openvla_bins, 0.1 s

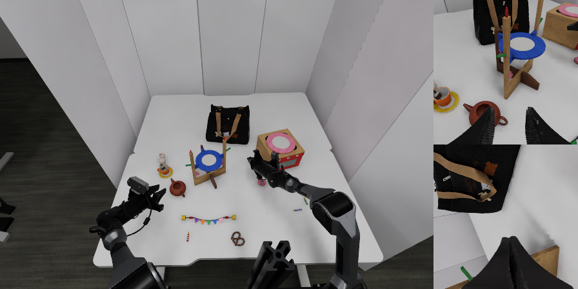R 163 71 1037, -35 -29 89, 17 92 37, 0. L -214 171 814, 47 -27 84, 86 37 -36, 26. Camera 961, -2 -68 -73

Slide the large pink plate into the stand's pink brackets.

149 126 125 116 136 130 0 128 128 128 128 128 128 68
